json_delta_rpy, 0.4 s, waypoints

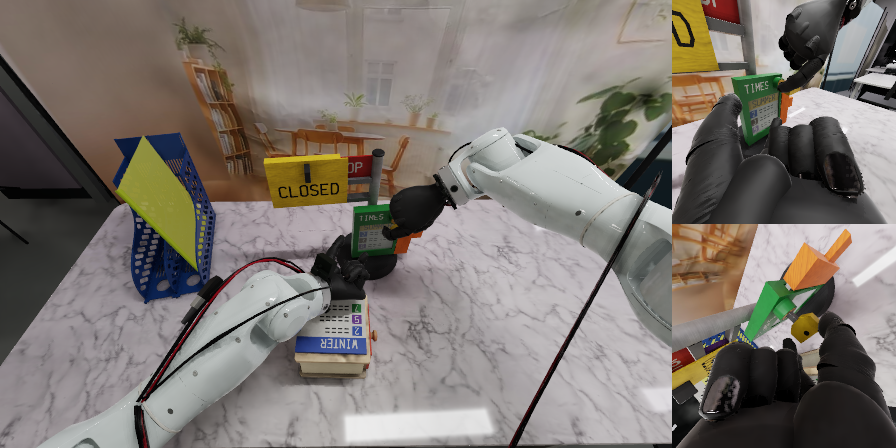R 553 -159 206, 10 0 -100, 8 -100 1, 51, tips 5 -104 205, 12 -171 202, -3 -121 122, 12 -123 89, 27 -118 103. L 492 -61 196, 95 -29 13, -13 -73 -67, 57, tips -30 98 222, -29 166 205, -22 118 121, -8 119 114, 8 117 107. Camera 90 -12 704, 68 0 -73, 0 -100 0

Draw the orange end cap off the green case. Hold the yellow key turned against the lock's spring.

{"right": {"position": {"x": -17.7, "y": -10.4, "z": 43.8}, "rotation": {"roll": 1.9, "pitch": 0.0, "yaw": -3.8}, "grip": 0.53, "thumb": {"thumb_x": 0.3, "thumb_y": -0.3, "thumb_z": -0.1}, "index": {"index_x": 0.2, "index_y": 0.3, "index_z": -0.1}}, "left": {"position": {"x": 0.6, "y": -11.3, "z": 0.2}, "rotation": {"roll": -4.6, "pitch": 0.5, "yaw": 2.3}, "grip": 0.65, "thumb": {"thumb_x": 0.4, "thumb_y": 0.1, "thumb_z": 0.0}, "index": {"index_x": 0.2, "index_y": -0.2, "index_z": -0.1}}}
